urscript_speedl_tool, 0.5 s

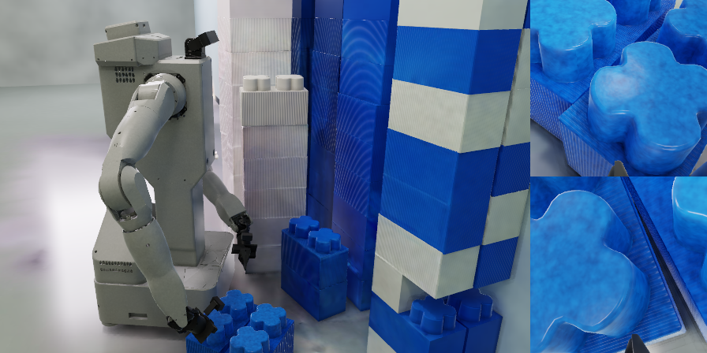R -183 1027 1299, 35 71 60, 66 27 -70, 0. L -81 993 1648, 7 47 -88, -98 -11 -14, 0. Camera 1268, 0 34 94, 100 0 0

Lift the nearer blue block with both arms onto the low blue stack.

speedl(in_tool([-0.113, 0.028, 0.045, -0.20, 0.05, 0.10]), a=5) # right
rq_move(255) # right
speedl(in_tool([-0.128, -0.004, 0.087, -0.14, -0.08, 0.26]), a=5) # left
rq_move(255) # left
